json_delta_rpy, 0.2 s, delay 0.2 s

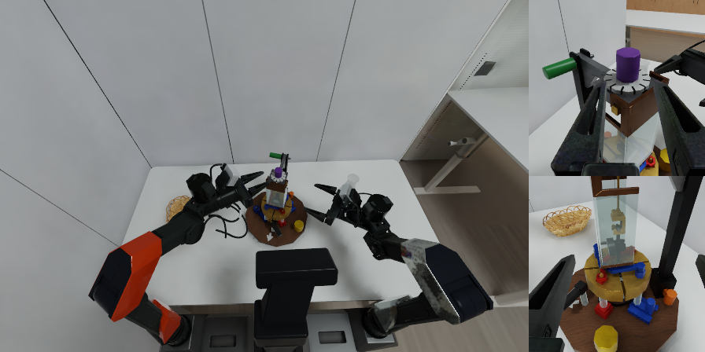R 308 -130 222, 51 86 -1, 86 -51 1, 91. L 329 24 303, 46 -89 0, -89 -46 -1, 35. Camera -75 21 831, 62 0 -79, -3 -100 -2

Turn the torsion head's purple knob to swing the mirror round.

{"right": {"grip": 1.00}, "left": {"position": {"x": -7.5, "y": 13.9, "z": 2.7}, "rotation": {"roll": -0.2, "pitch": -0.1, "yaw": -0.2}, "grip": 0.87}}
